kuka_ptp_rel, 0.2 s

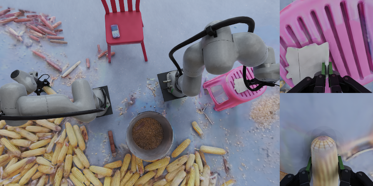R joints -87 55 -33 -113 57 143 -15, -287 -774 6, 10 7 -99, -59 81 0, 52. L joints 67 -15 7 -148 3 133 -96, 115 739 328, 0 0 -100, 17 99 0, 9. Camera 220 -47 1388, -20 5 -98, 23 97 0

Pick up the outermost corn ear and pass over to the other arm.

R: GRIP(12.0)
L: PTP_REL {A1 0.01, A2 -0.12, A3 0.17, A4 -0.16, A5 -0.21, A6 0.22, A7 0.29}
L: GRIP(0.0)
